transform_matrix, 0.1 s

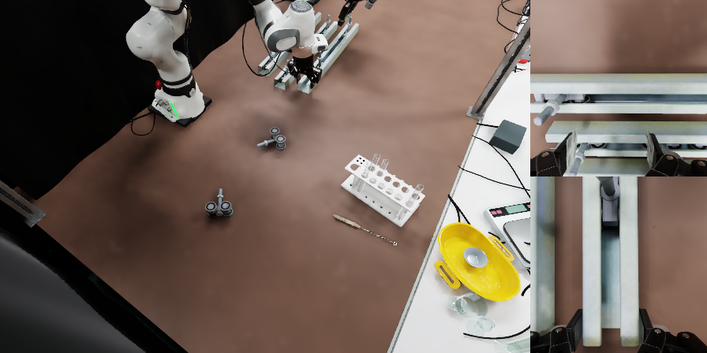R 355 -183 29, 0 17 -99, 100 1 0, 57. L 348 169 126, -30 -1 -95, 1 -100 1, 70. Camera 843 -1145 870, -36 46 -81, 84 54 -7
right matrix: -0.009 1.000 0.002 0.355 0.986 0.009 0.168 -0.183 0.168 0.004 -0.986 0.029; gripper: 0.057
left matrix: 0.953 0.009 -0.304 0.348 0.006 -1.000 -0.011 0.169 -0.304 0.009 -0.953 0.126; gripper: 0.070

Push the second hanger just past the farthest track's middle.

right matrix: -0.011 1.000 0.002 0.355 0.986 0.010 0.168 -0.183 0.168 0.004 -0.986 0.029; gripper: 0.030
left matrix: 0.950 0.008 -0.311 0.351 0.008 -1.000 -0.001 0.096 -0.311 -0.001 -0.950 0.126
